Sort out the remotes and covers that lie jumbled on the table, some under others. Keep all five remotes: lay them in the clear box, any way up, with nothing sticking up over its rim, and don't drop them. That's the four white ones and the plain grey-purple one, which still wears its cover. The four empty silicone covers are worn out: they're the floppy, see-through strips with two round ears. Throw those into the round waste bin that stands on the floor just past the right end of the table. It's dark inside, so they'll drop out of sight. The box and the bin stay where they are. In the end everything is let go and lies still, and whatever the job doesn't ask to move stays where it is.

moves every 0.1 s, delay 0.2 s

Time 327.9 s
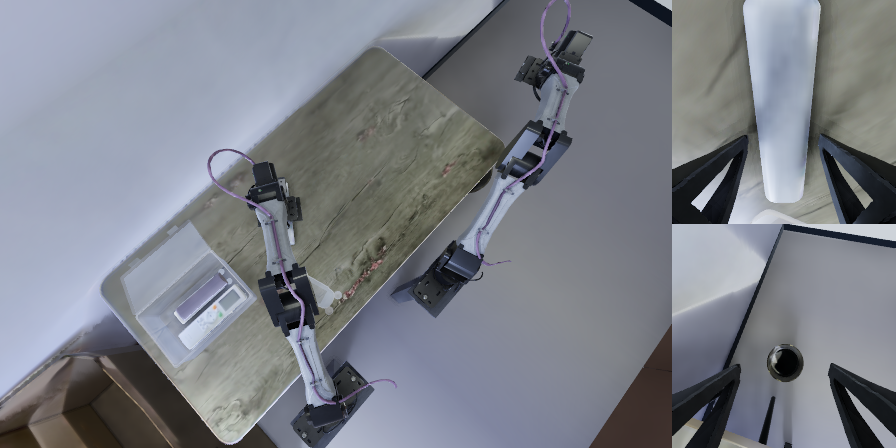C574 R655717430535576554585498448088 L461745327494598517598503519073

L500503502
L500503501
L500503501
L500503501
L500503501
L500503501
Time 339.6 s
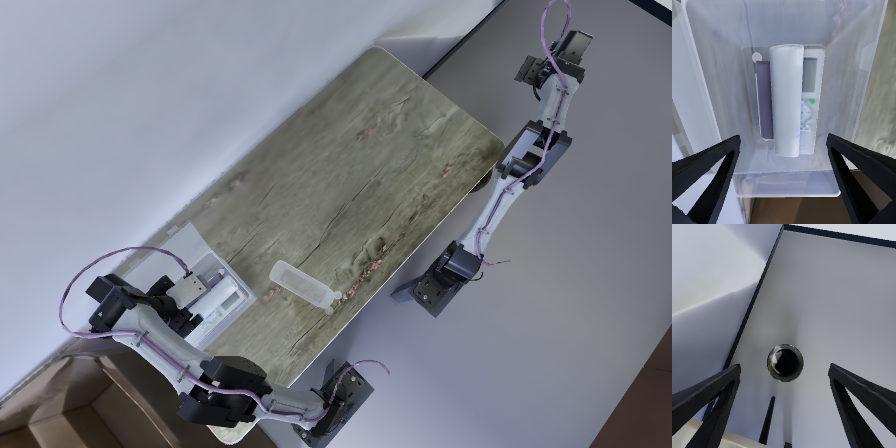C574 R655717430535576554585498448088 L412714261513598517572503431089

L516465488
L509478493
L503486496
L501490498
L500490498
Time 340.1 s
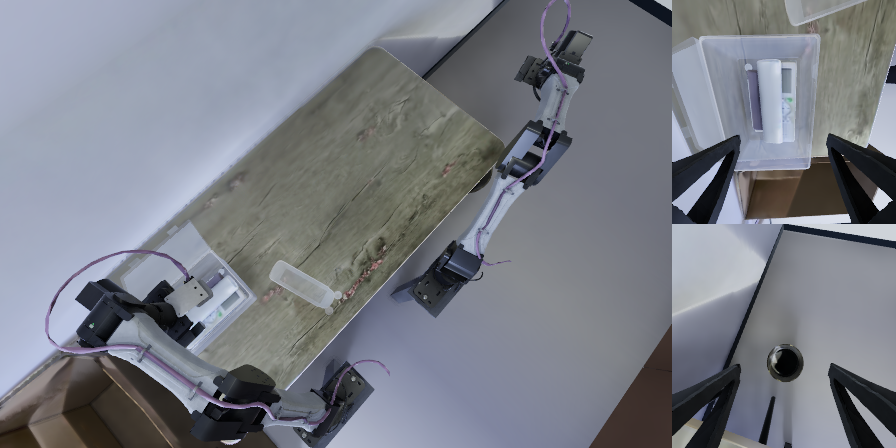C574 R655717430535576554585498448088 L418702257514598516572501431089

L500490499501500503500
L499490499501500503500
L499491499
L500493499
L501497498
hold
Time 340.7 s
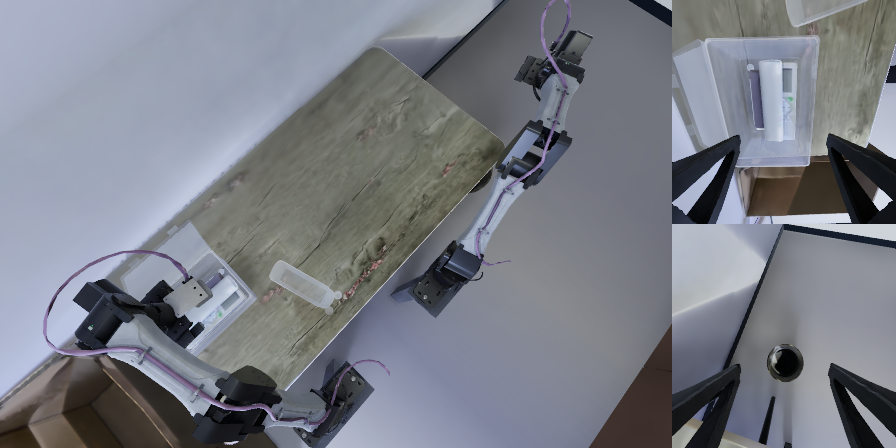C574 R655717430535576554585498448088 L418700257512598517572503431089

L500502499
L500503499
L500502499
L500502499
L500502499
L500502499
L500502499
L501502500
L501502500
L501502500
L501502500
L501502500
L501502500
L501502500
R497500501
R486501505500498501500
R469503511499495502500
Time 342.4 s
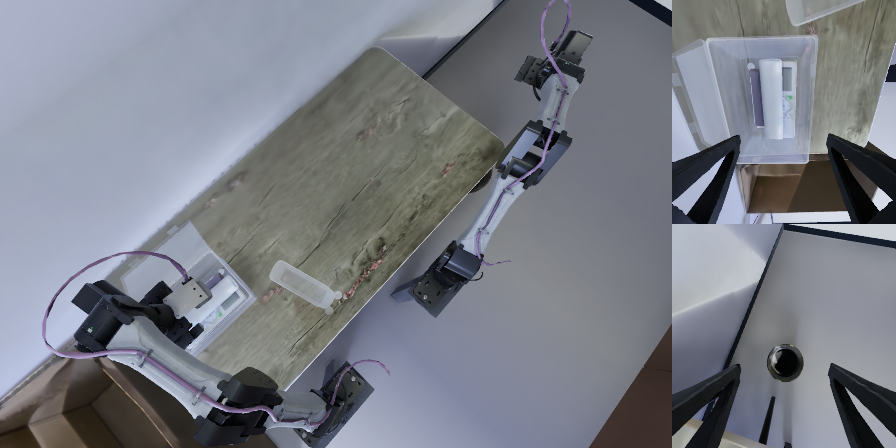C574 R655717430535576554585498448088 L418699257511598517572503431089

R447505517498492503500
R425504522497489504500
R406506521496487505500
R392504517495486506500
R381503510494485507500
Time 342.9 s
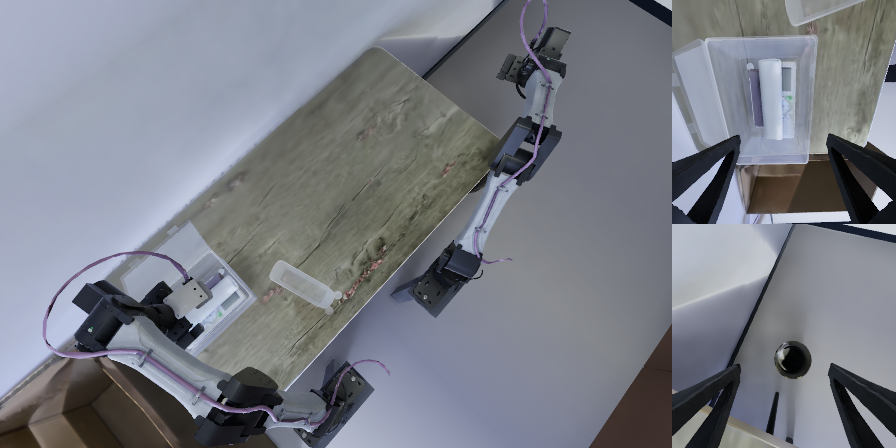C574 R638720436528579555590499456088 L418699257512598517572503431089

R372500502494484506500
R363501491492483506500
R356503478491482506500
R352504465489481505500
R403502469492488504500
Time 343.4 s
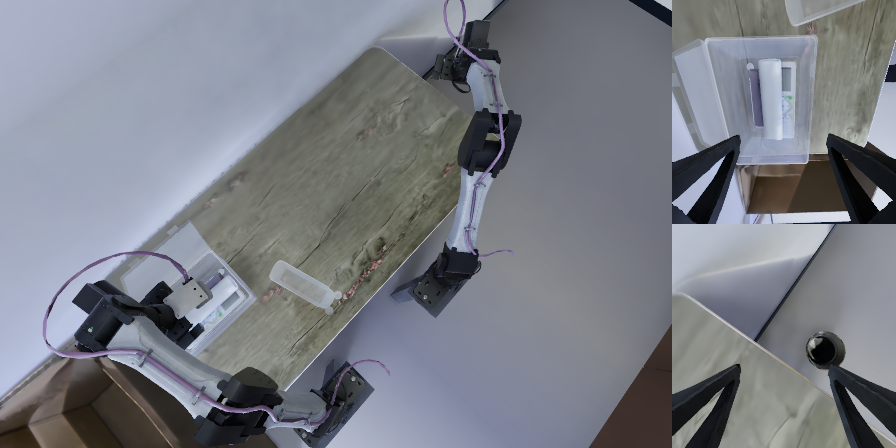C574 R585725440508585552598502481088 L418699257512598517572503431089

R405503459491488503500
R401504444490486502500
R383506423487483501500
R408501438491486500500
R405501426490484500500
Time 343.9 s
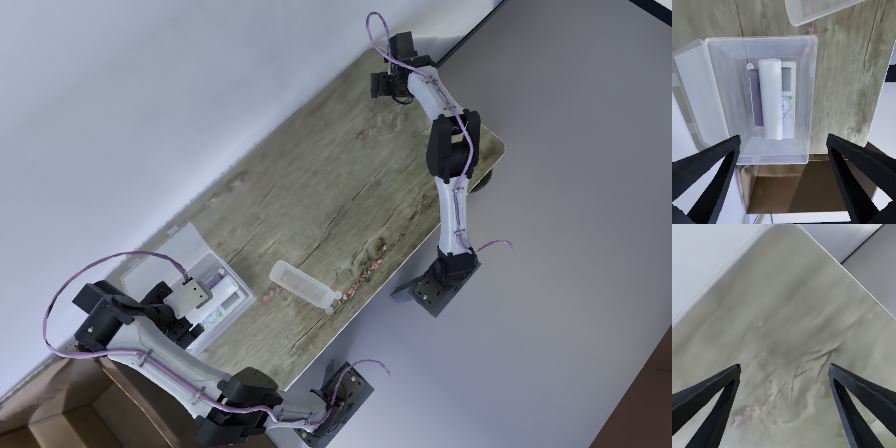C574 R537729424493591542600505505088 L418699257512598517572503431089

R414503413489484498500
R417506393487483496500
R441503417491487496500
R443502406491485495500
R452502399491485494500
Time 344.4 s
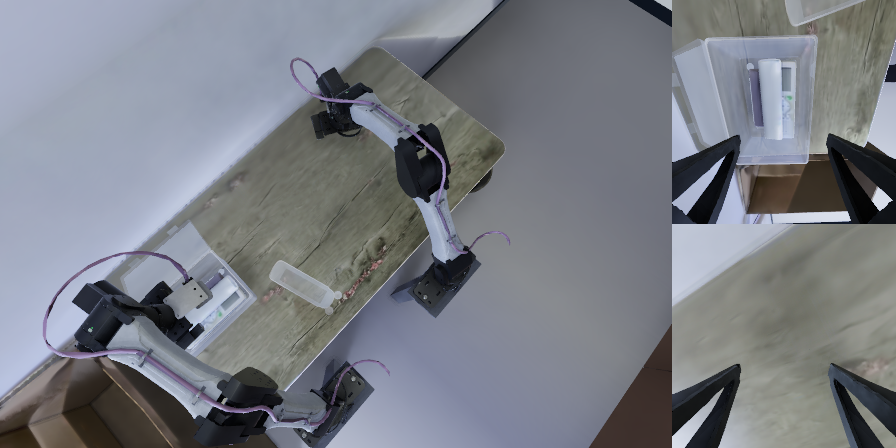C574 R494732390485595526594506533088 L418699257512598517572503431089

R459504382490484492500
R462504367490481491500
R472504364491480490500
R489503375493482489500
R504502389494484489500
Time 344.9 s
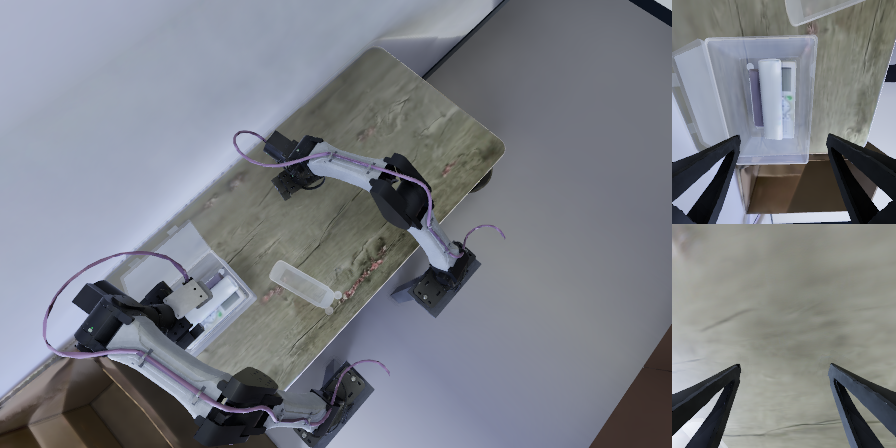C574 R471735344487598512581503559088 L418699257512598517572503431089

R515502401496486488500
R522501412497488489500
R526500422498489489500
R529500432499490490500
R529499445499492490500
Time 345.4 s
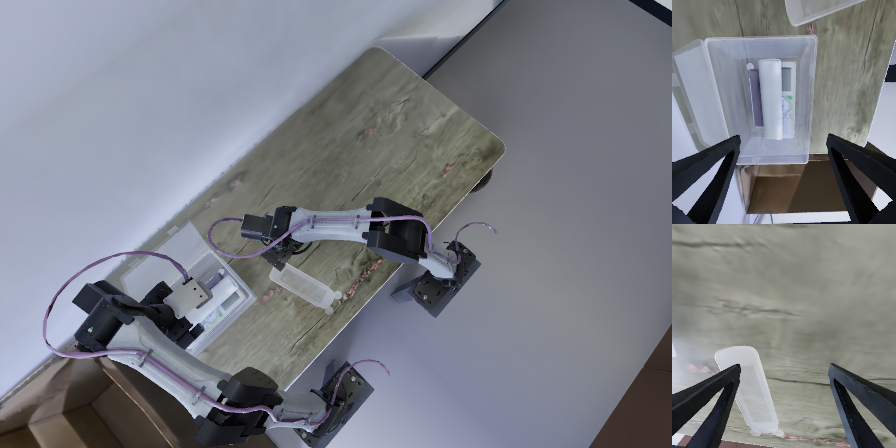C574 R468737299495600505562499578088 L418699257512598517572503431089

R529499458500494491500
R525498471500496492500
R522497483500498494500
R516496494500500495500
R514496498500501496500
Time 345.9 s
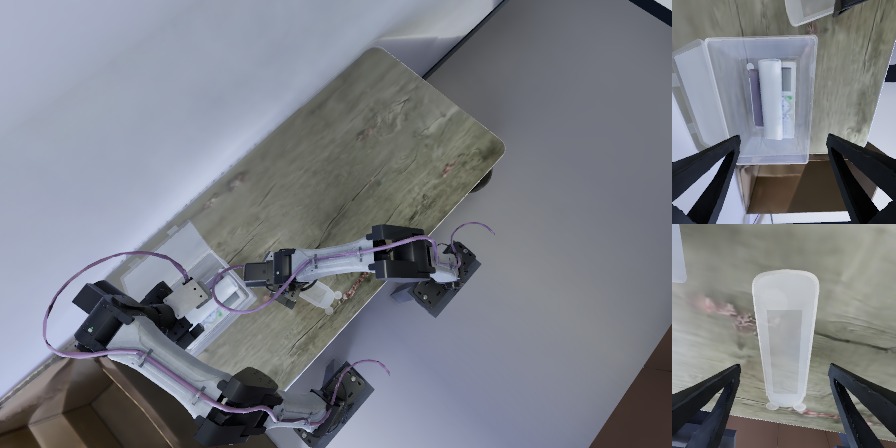C574 R475738277501600504551496586088 L418699257512598517572503431089

R511496500500501496500
R511497500500501496500
R511497500500501496500
R511497500500501496500
R510497500500501496500
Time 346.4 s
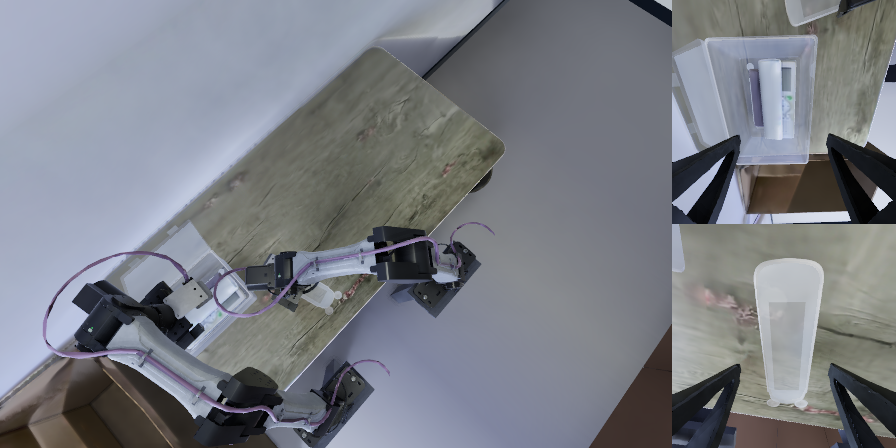C574 R476738277502600504551496586088 L418699257512598517572503431089

R508498499
R505499499
R502500499
hold
hold
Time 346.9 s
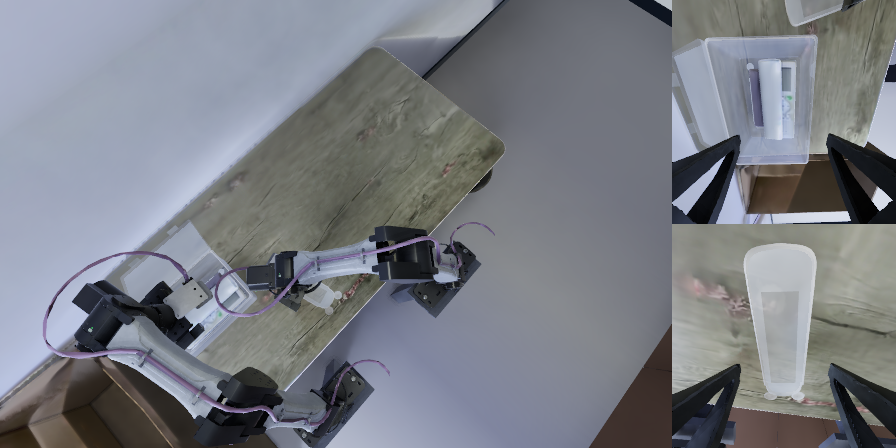C574 R478737277506600504552493585088 L418699257512598517572503431089

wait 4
R498505499503500505500
R498511499505500509500
R498515499505500508500
R493513502504500507500
R488511504503501506500
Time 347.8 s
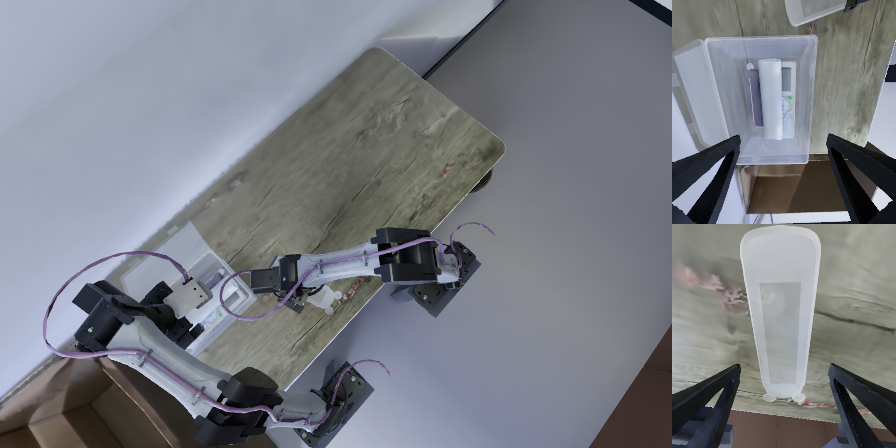C574 R481740275505600505551493586088 L418699257512598517572503431089

R491512505502501505500
R495512505502501502500
R498513505
R498514505
R499517505
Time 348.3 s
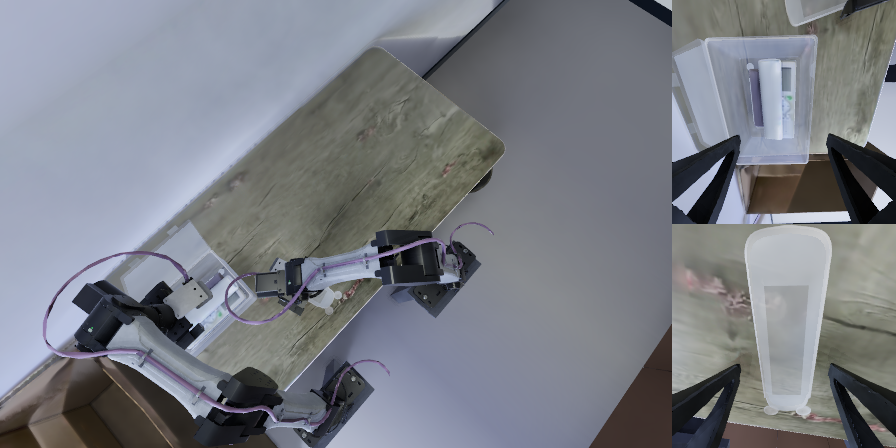C574 R479742275499600506551495586088 L418699257512598517572503431089

R500516505
R501515505
R501514505
R502514505
R503514505502500498500
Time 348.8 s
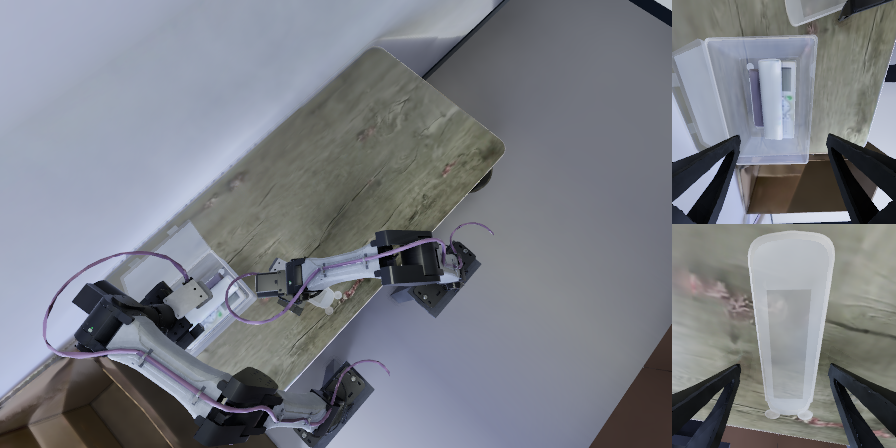C574 R478743275497600506552496586088 L418699257512598517572503431089

R503514505502500498500
R503513505502500498500
R501509504
R500504502
R499502501
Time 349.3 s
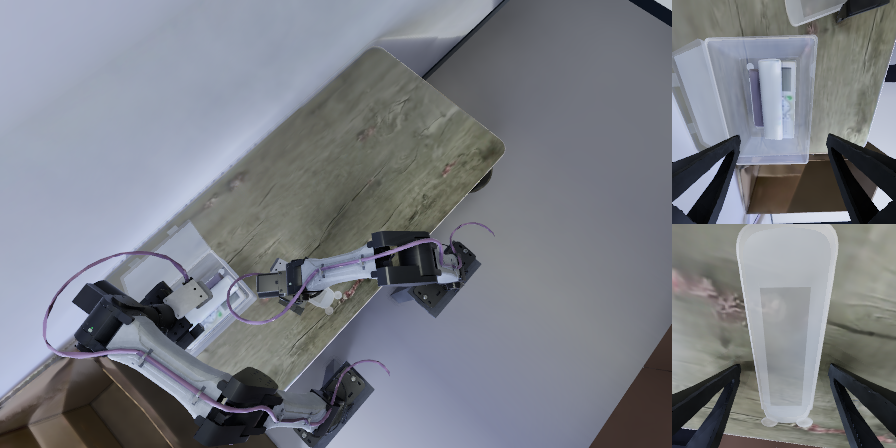C574 R479745275499600507552494586088 L418699257512598517572503431089

R499501501
R499501502501500500495
R499501501501500500495
R500501501501500500494
R500501501500500499494
R500501502500500499494
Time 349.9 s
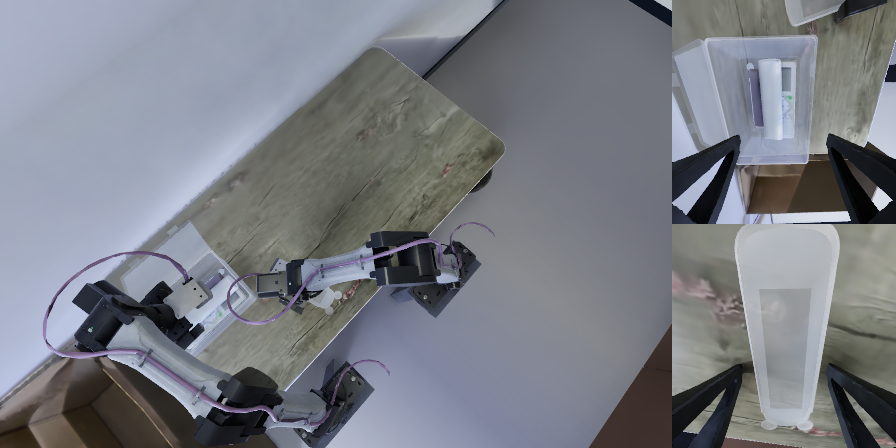C574 R479746275498600508552494586083 L418699257512598517572503431089

R501501501500500499494
R501501500500500499494
R501501500500500499494
R501501500500500499494
R502501500500500499494
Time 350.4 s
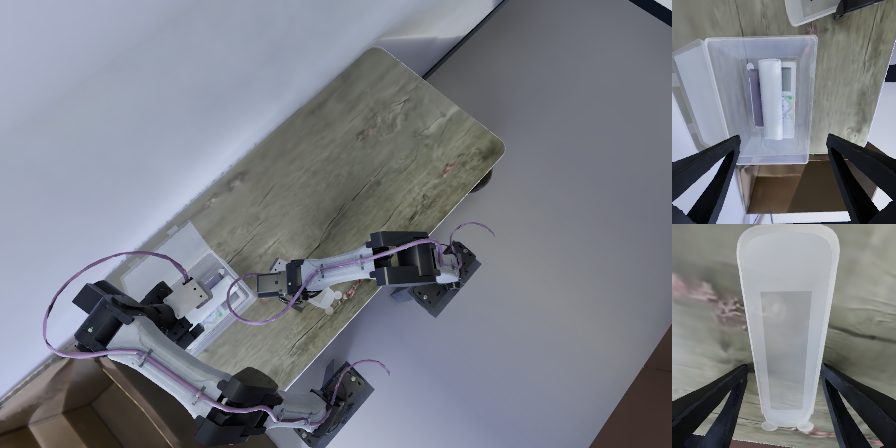C574 R478746275498600508552495585072 L418699257512598517572503431089

R502501500500500499494
R502501500500500499494
R502501500500500499494
R503501500500500499494
R503501500500500499495
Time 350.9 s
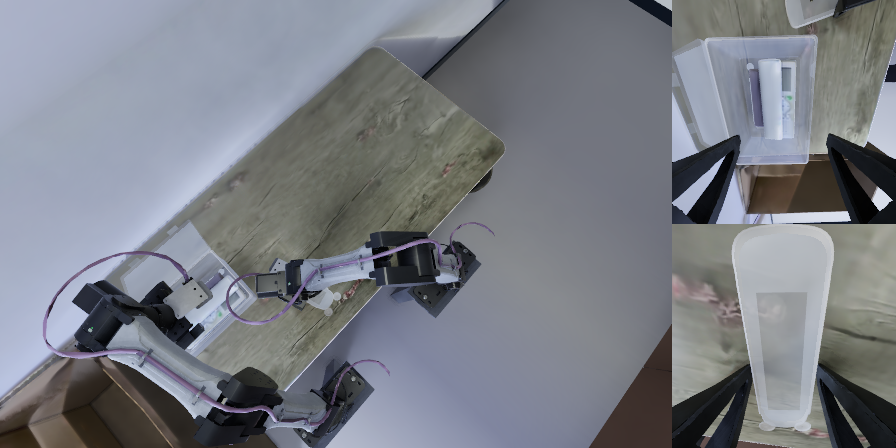C574 R478746275498600508552495585063 L418699257512598517572503431089

R502501500
R502501500500500499507
R502501500
R502501500
R502501500
R502495500
R502489500
R502475500
R501461500
R496448499
